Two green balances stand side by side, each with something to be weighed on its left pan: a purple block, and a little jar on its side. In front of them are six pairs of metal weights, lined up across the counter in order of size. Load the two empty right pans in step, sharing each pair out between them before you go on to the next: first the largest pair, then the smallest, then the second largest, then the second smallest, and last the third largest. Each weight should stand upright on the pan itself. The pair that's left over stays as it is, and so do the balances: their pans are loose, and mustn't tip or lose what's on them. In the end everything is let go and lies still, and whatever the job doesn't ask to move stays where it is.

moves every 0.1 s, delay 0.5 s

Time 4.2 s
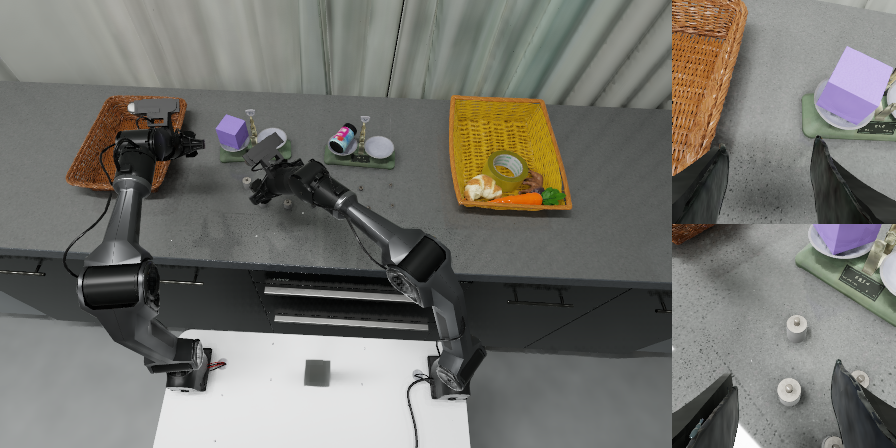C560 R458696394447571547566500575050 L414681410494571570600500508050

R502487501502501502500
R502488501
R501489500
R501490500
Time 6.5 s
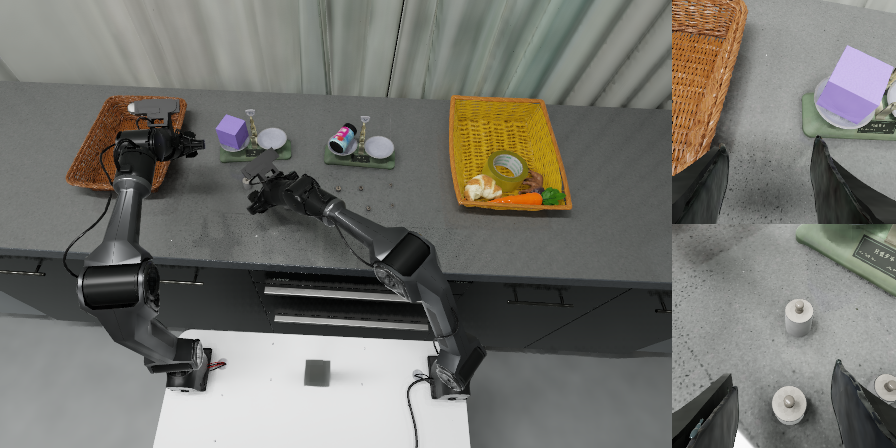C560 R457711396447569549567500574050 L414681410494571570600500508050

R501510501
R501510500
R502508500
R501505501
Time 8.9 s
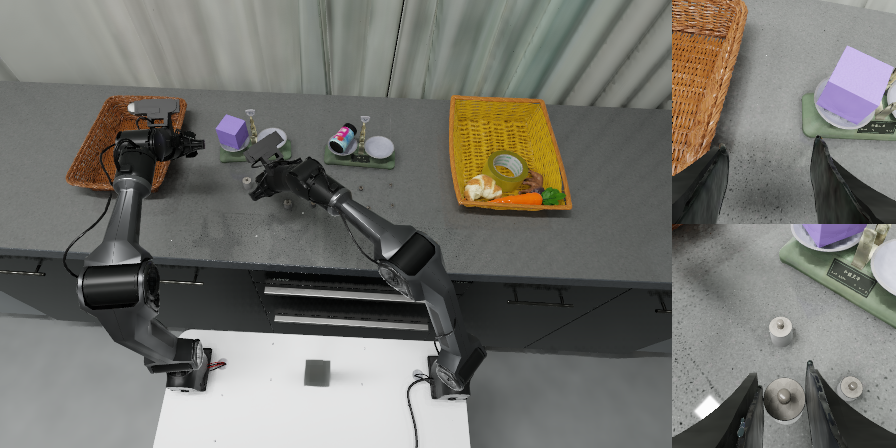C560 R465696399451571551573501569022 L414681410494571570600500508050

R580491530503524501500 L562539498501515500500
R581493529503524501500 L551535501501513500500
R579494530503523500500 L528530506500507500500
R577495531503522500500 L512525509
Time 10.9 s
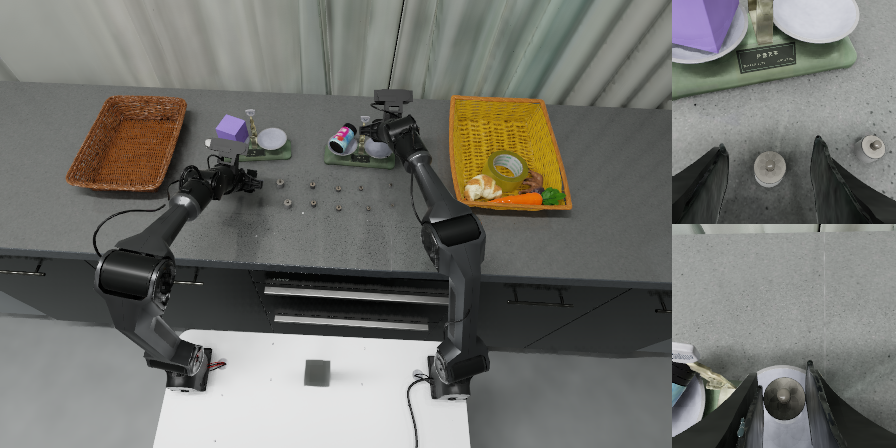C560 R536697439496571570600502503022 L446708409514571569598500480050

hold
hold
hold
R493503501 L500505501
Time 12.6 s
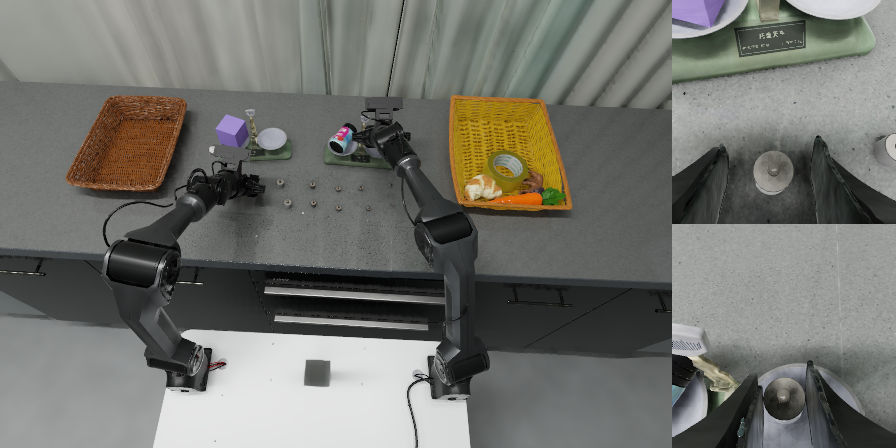C560 R533704440498571571600499503022 L446716411513571569598500481050

R497502499
R497500499
R498499499
hold
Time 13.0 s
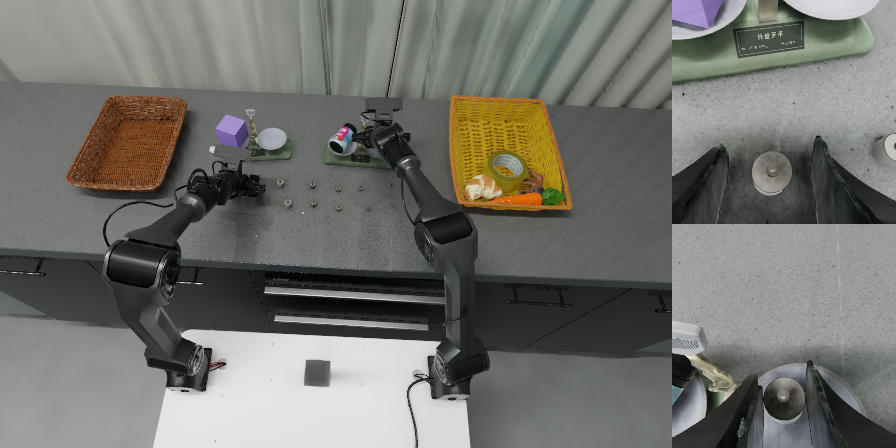C560 R533704440498570571600500503022 L447716411513571569598500481050

hold
hold
R500499500501500500514 L500500500500500500469
R500499500500500500506 L500500500500500500469
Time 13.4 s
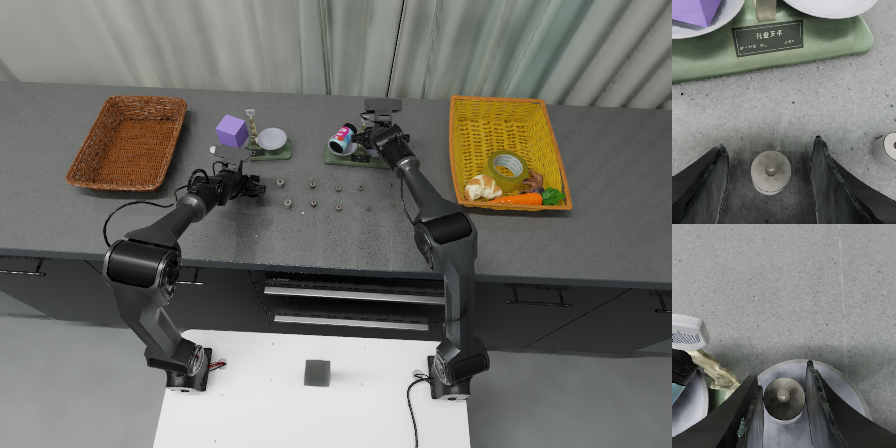C560 R532705440498570571600500503022 L447716411513571569598500481050

L500500500500500500482
hold
hold
hold
L500500500500500500506
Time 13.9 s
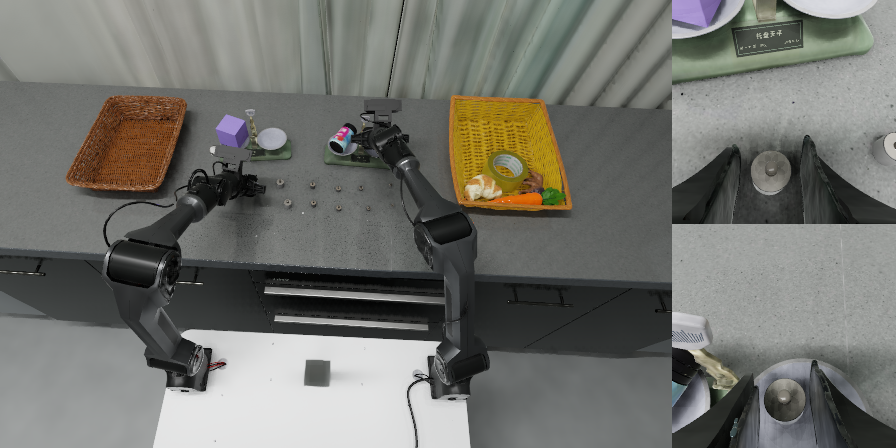C560 R532705440497570571600500503029 L447716411513571569598500481030

hold
hold
R500495500502500500500 L501485500
R500490500503500500500 L502469501
R500482496505500501500 L503449502500494500500
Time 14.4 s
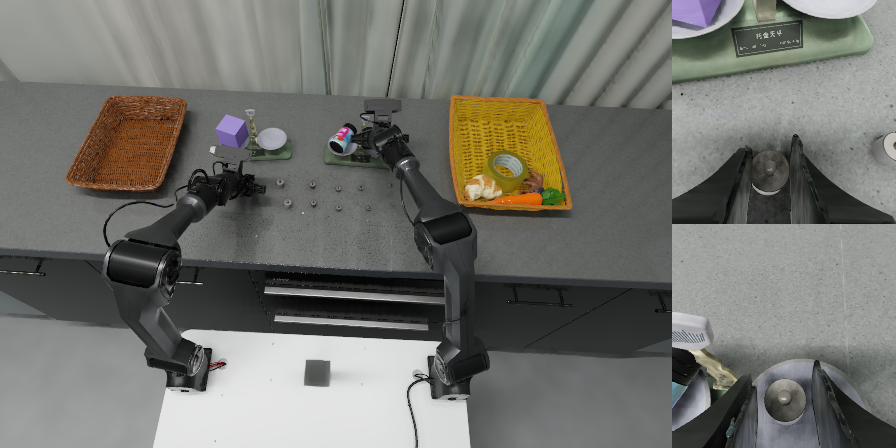C560 R532705440498570571600500503029 L447716411513571569598500481023

R500477491505499501500 L504432505502488499500
R501479472504498501500 L516432515502481499500
R501484455503497500500 L526440524502477499500
R505491442502495499500 L531455534501477500500
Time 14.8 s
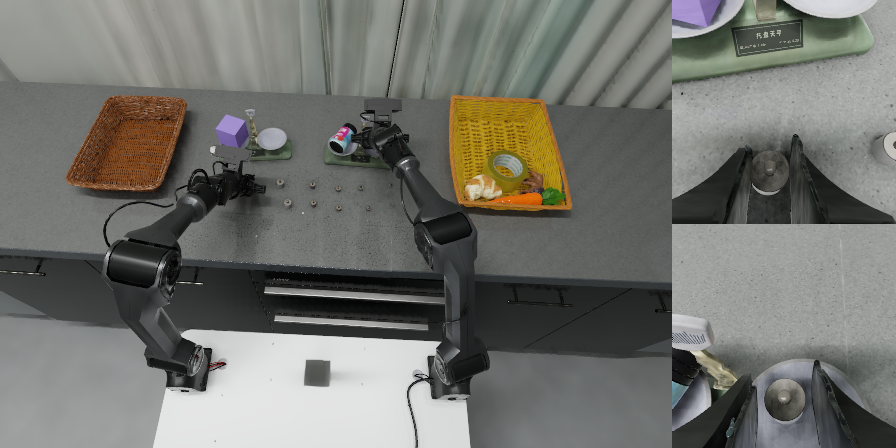C560 R532703440498570572600500503029 L447715410513572568598500481023

R508495437501494499500 L529468540500478500500
R525500450500496499506 L510480543500483502500
R541503464500499499506 L493486545500487502500
R561507484498503498500 L484489535500492503500
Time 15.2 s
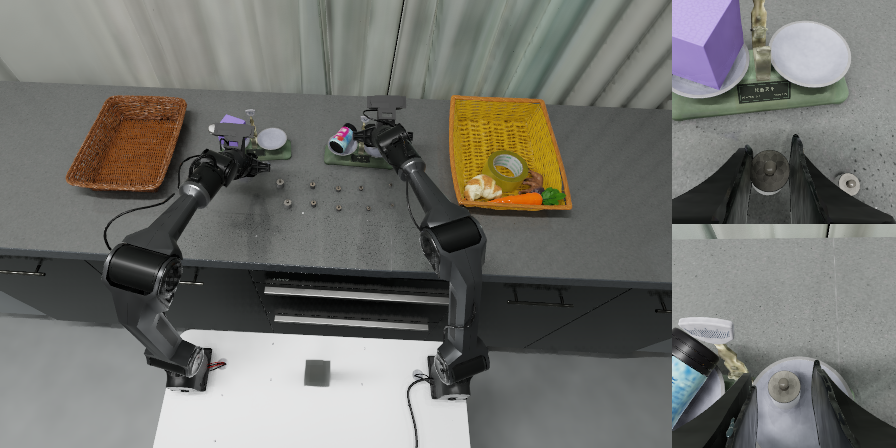C560 R533695432496567574600501504029 L453695415503571571600499496023

R576511496496507497500 L480489526500494503500
R582513503495509498500 L483487511500496503500
R583514504495510498500 L487484501501498502500
R573516504494509499500 L490482496502498502500
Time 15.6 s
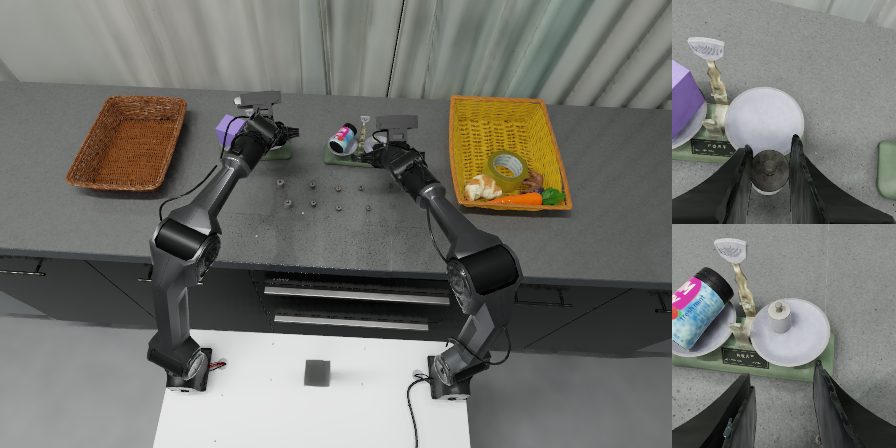C560 R539690413493565575600501508033 L464690431492571570599497514023

R563516503494509500500 L490480496503498502500
R544515504494507501500 L490480496503498502500
R531515505495506501500 L490480496503498502500
R516517506495503501500 L491481496503499502500
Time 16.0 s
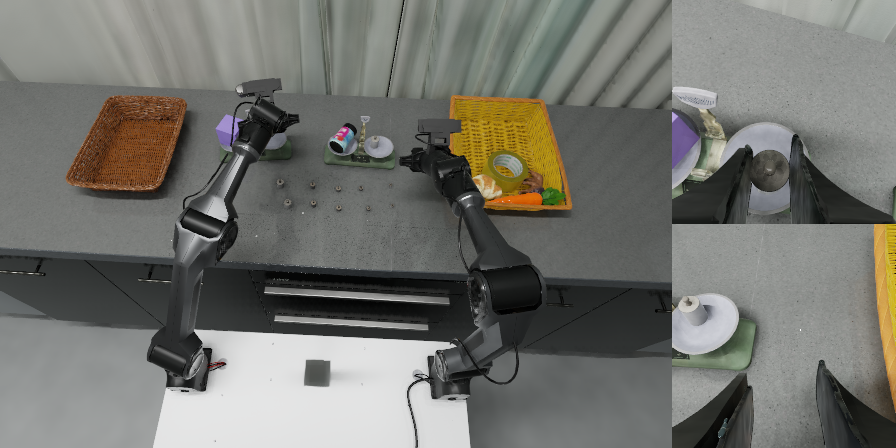C560 R565689411501566575600500498034 L462693438488573568598499518023

R507519505495502502500 L493484497
R503519505496501502500 L495491499
R502518505496501502500 L497498500
R502518505496501502500 L499502500
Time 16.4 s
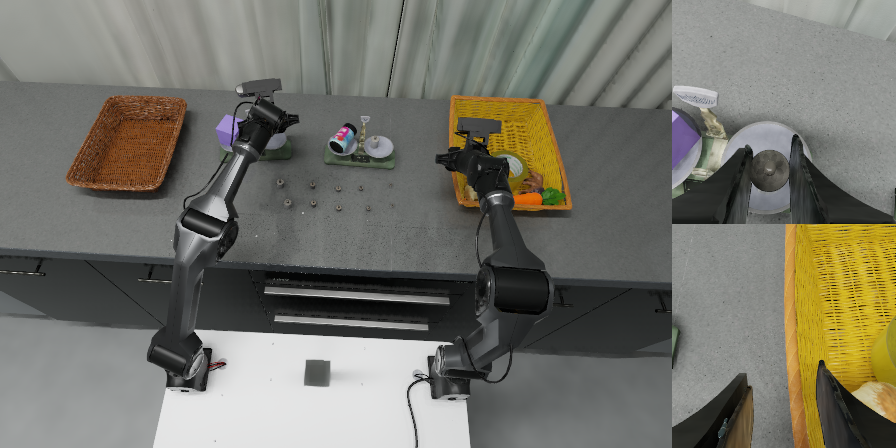C560 R582688410508568573599499490034 L461692438488573568598499519023

R502518506497501502500 L500503500
R501515504497501502500 L500502501
R501508503 L501502501
R500503502 L500502501
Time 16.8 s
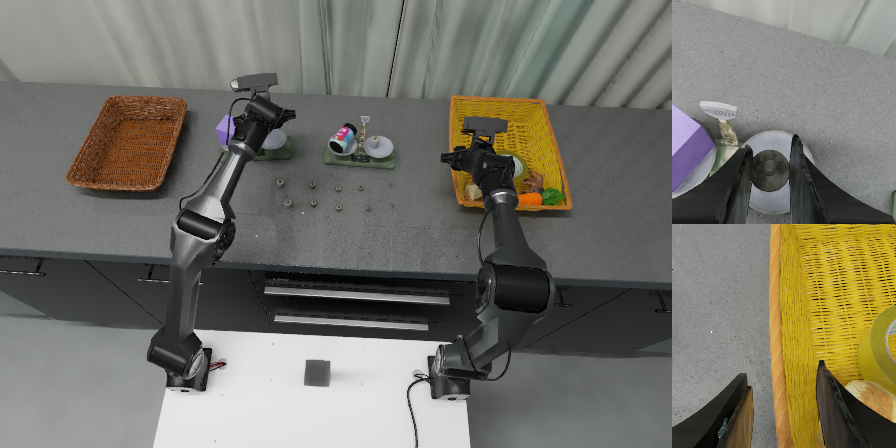C560 R583688410509569572599498489034 L460687438486570570598500519023

L500502501
L501502501
hold
hold
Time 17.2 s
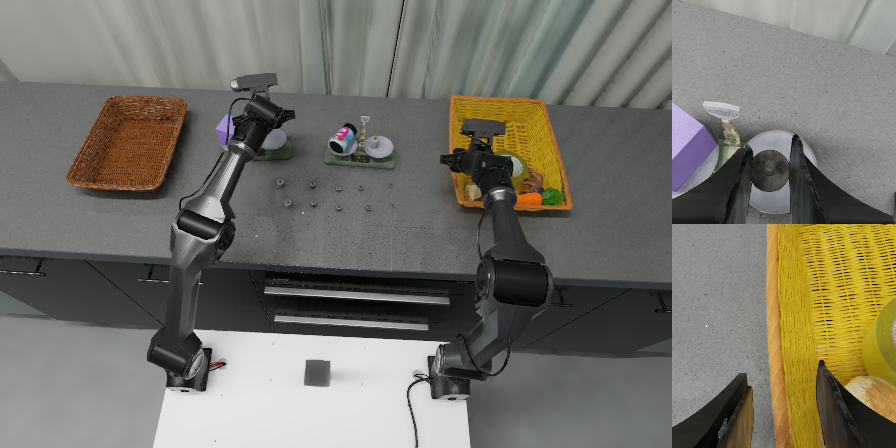C560 R584693411508572569599500488034 L459687437486571570598500519023

hold
hold
hold
hold
L499506504
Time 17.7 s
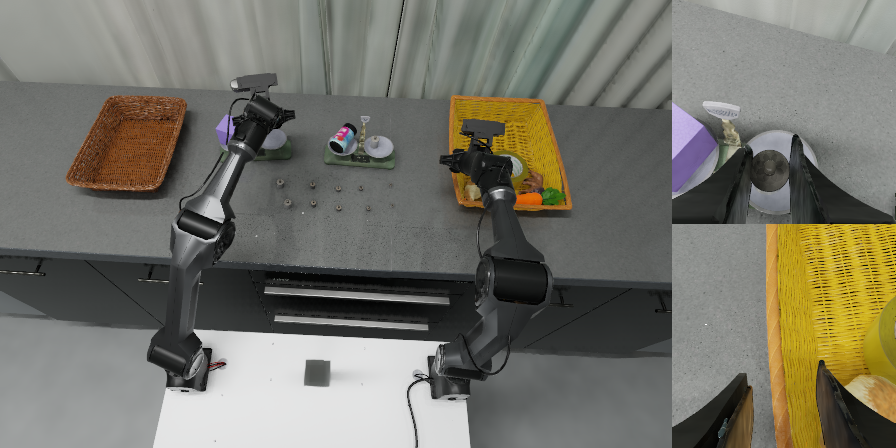C560 R584693411508572569599500488034 L459688438486571569598500519023

L498512508
L497524515
L496533519
L496537517
L497535513
L498525508
L499516504
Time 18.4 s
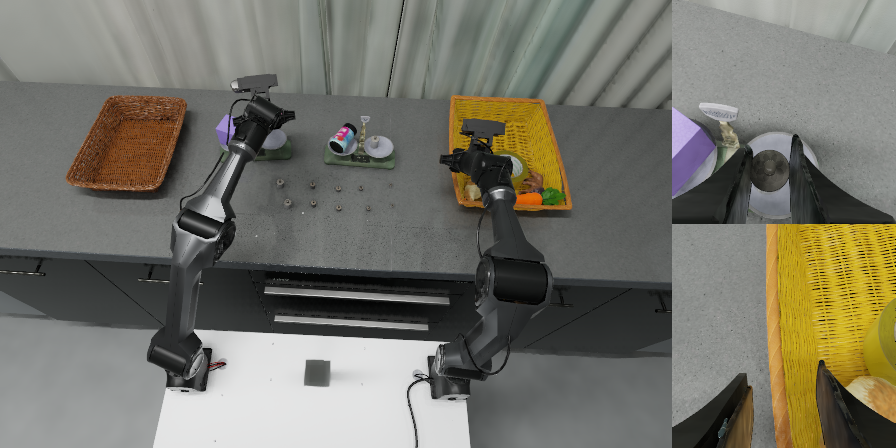C560 R584693411508572569599500488034 L459690440486571570598501519023

L500511502
L500508501
L500503500
hold
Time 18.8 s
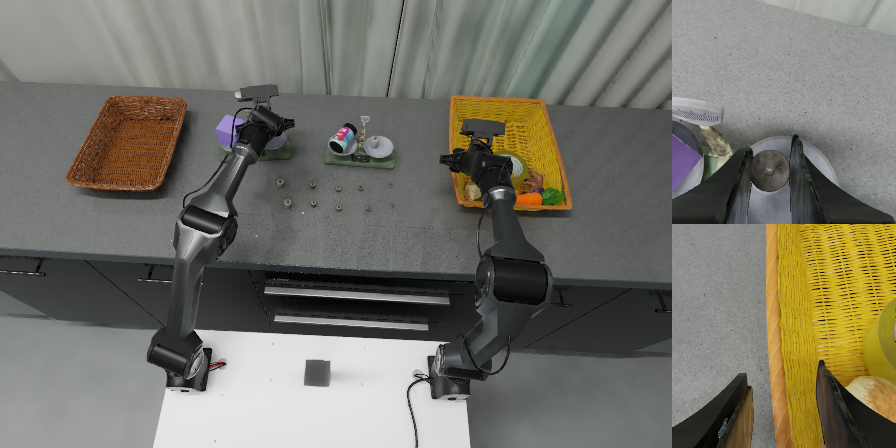C560 R584693411508572569599500488034 L458703444486571569598502519023

L499499498
L499499498
L499499498
L499499498
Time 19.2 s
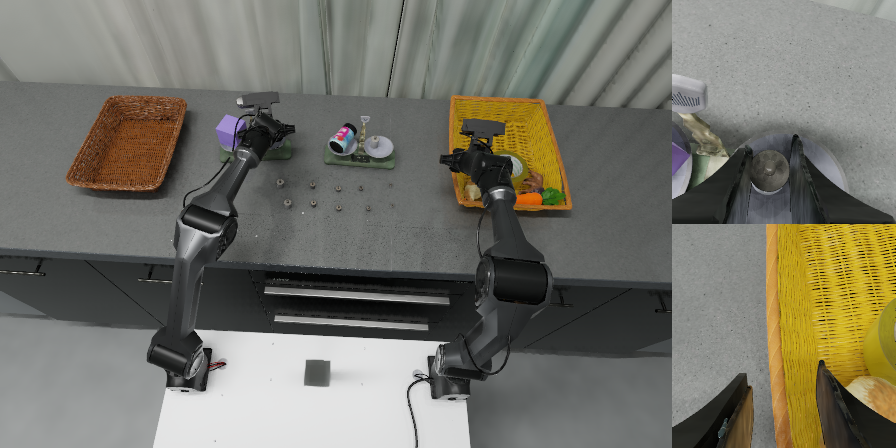C560 R584693411508572569599500488034 L458707445486571569598501519023

L499499498
hold
hold
hold
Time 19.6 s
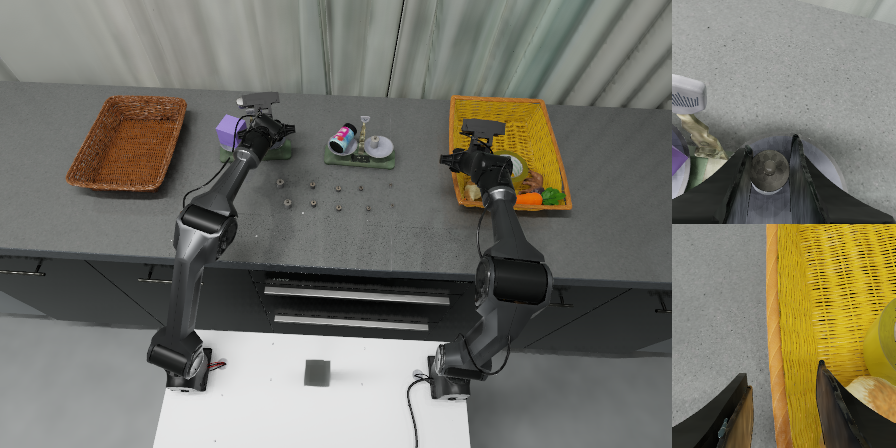C560 R584693411508572569599500488034 L458707445486571570598501519023

hold
L500499500500499500514
L500500500500499500506
hold
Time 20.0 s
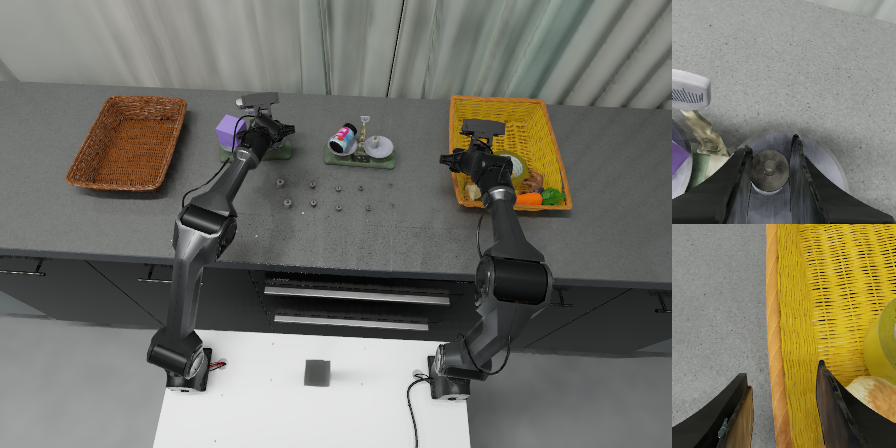C560 R584693411508572569599500488034 L458707444486571569598501519023

hold
hold
hold
hold
hold
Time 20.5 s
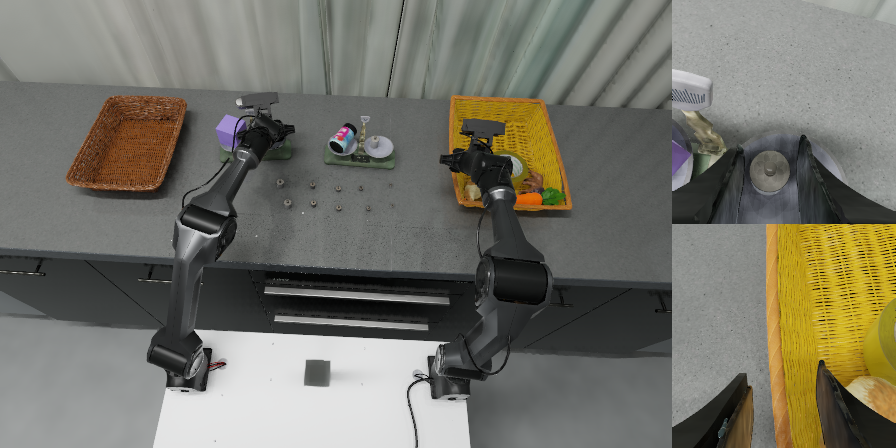C560 R584693411508572569599500488034 L458706444486571569598500520029

hold
L500496500501500499500
L500491500502500499500
L502483496504501499500
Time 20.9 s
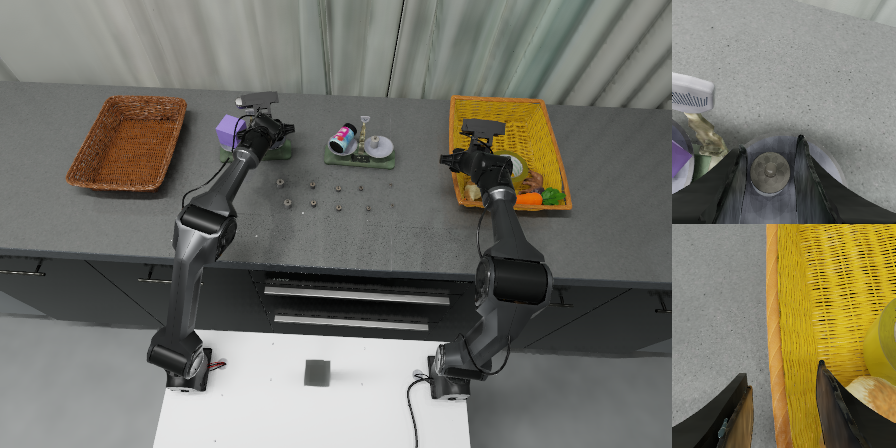C560 R584693411508572569599500488034 L457706444486570570598500520029

L503476492505501499500
L507477476504503499500
L511482462503505499500
L518489448502509499500
L523493441502512500500
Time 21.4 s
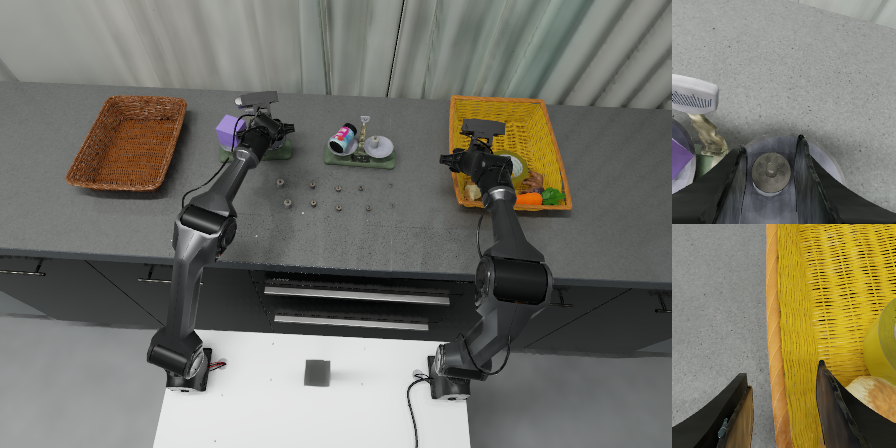C560 R584693411508572569599500488034 L457704444486570570598500520029

L538498444501518500506
L551501448501522500506
L568506460500527501500
L579510469499531501500
